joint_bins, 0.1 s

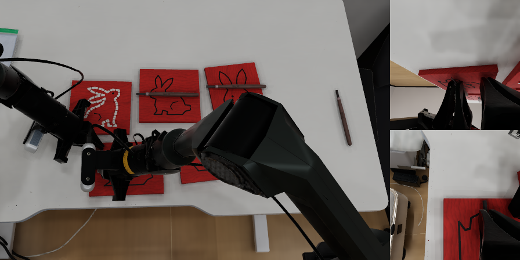R joints 53 144 -69 -39 -18 1, 240 109 26, 15 55 -82, 98 0 17, 7. L joints -9 142 -67 -58 45 -32, 289 126 26, -24 -60 -76, 96 -26 -9, 0. Camera 0 -5 851, 37 -10 -92, -4 -100 9

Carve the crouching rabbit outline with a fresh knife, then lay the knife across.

128 128 128 128 128 128 0 128 128 128 128 128 128 0
